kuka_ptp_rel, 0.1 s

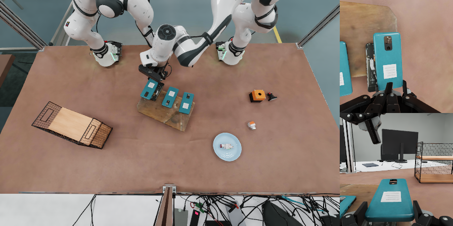R joints 70 42 19 -116 -77 78 160, 274 -103 118, 92 -38 -10, -38 -92 3, 77. L joints -34 24 -29 -104 -4 136 -30, 320 -92 230, -11 -30 -95, -42 -85 32, 0. Camera 824 30 934, -35 -2 -94, 0 100 -2

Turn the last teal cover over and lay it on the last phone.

R: PTP_REL {A1 0.73, A2 0.99, A3 -0.47, A4 1.56, A5 -0.06, A6 -0.19, A7 -0.24}
R: GRIP(37.0)
L: PTP_REL {A1 -0.03, A2 0.07, A3 0.02, A4 0.11, A5 0.09, A6 -0.22, A7 -0.11}
L: GRIP(0.1)
